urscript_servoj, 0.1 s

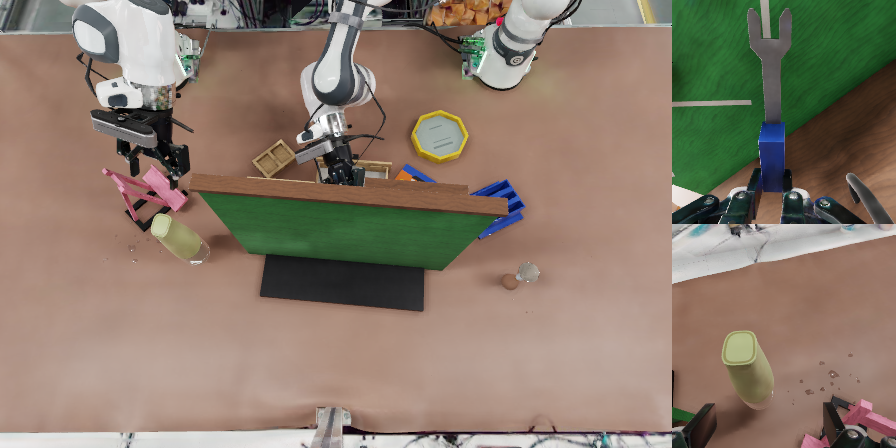R joints 9 -18 14 -147 -49 149 81, 495 -372 271, 55 -23 -81, -33 -94 5, 85. L joints -111 60 56 -110 41 147 -76, 489 54 109, 89 26 -38, -11 -69 -72, 17. Camera 870 30 1042, -34 -1 -94, 0 100 -2
servoj([0.1645, -0.3056, 0.2382, -2.5707, -0.8490, 2.6037, 1.4146]) # right
rq_move(1) # right
servoj([-1.9366, 1.0392, 0.9780, -1.9271, 0.7089, 2.5718, -1.3237]) # left
rq_move(203) # left

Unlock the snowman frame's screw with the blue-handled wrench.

servoj([-1.8537, 1.0934, 0.9846, -1.8343, 0.7110, 2.5830, -1.3216]) # left
rq_move(254) # left
